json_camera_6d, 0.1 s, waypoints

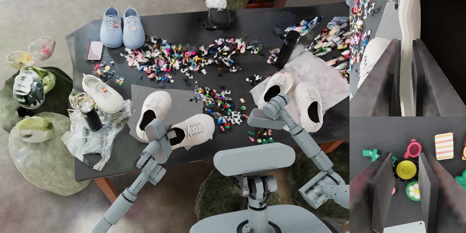R 394 71 1355, -3 44 90, 99 12 -3, 20. L -24 49 1244, 27 -33 91, 30 92 24, 8. Camera 1244, 0 -50 -86
{"right": {"position": [0.394, 0.071, 1.355], "rotation": [0.118, -0.888, 0.445, 0.993, 0.119, -0.025], "gripper": 0.020}, "left": {"position": [-0.024, 0.049, 1.244], "rotation": [0.913, -0.209, -0.350, 0.304, 0.922, 0.242], "gripper": 0.008}}

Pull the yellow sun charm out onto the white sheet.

{"right": {"position": [0.427, 0.088, 1.365], "rotation": [0.167, -0.863, 0.478, 0.986, 0.147, -0.078], "gripper": 0.000}, "left": {"position": [-0.024, 0.049, 1.244], "rotation": [0.916, -0.214, -0.340, 0.304, 0.922, 0.239], "gripper": 0.000}}
